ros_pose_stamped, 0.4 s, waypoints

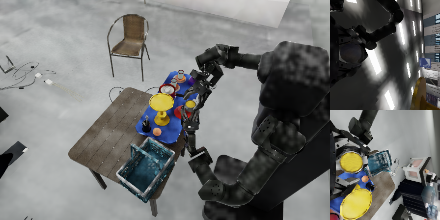R 385 74 452, 39 57 -72, 83 -56 0, 77. L 385 64 424, 31 -70 65, 91 41 0, 52. Camera 228 750 1192, 26 -60 -75, -92 -39 0
right_pose: {position: {x: 0.3847, y: 0.0738, z: 0.4519}, orientation: {x: -0.819, y: -0.436, z: -0.330, w: 0.175}}
right_gripper: {position: 0.0774}
left_pose: {position: {x: 0.3845, y: 0.0636, z: 0.4237}, orientation: {x: 0.229, y: 0.353, z: -0.492, w: 0.762}}
left_gripper: {position: 0.0521}

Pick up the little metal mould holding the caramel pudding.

right_pose: {position: {x: 0.3833, y: 0.0745, z: 0.4527}, orientation: {x: -0.819, y: -0.437, z: -0.329, w: 0.175}}
right_gripper: {position: 0.0867}
left_pose: {position: {x: 0.3845, y: 0.0638, z: 0.4240}, orientation: {x: 0.236, y: 0.350, z: -0.492, w: 0.762}}
left_gripper: {position: 0.0106}
